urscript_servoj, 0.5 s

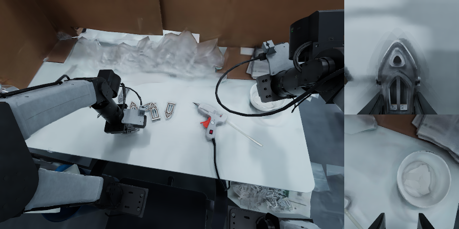R joints 9 83 69 -45 5 -13, 360 -191 168, 51 -1 -86, 30 -94 19, 31. L joints 8 89 47 -49 0 86, 232 262 19, -2 0 -100, -98 -21 2, 30. Camera 55 -1 556, 42 16 -89, 18 -98 -9
servoj([0.1487, 1.4528, 1.1992, -0.7929, 0.0887, -0.2307]) # right
rq_move(174) # right
servoj([0.1340, 1.5571, 0.8191, -0.8476, -0.0012, 1.5001]) # left
rq_move(176) # left

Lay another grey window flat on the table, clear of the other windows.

rq_move(172) # right
servoj([0.1316, 1.5427, 0.8053, -0.8454, -0.0036, 1.4839]) # left
rq_move(203) # left
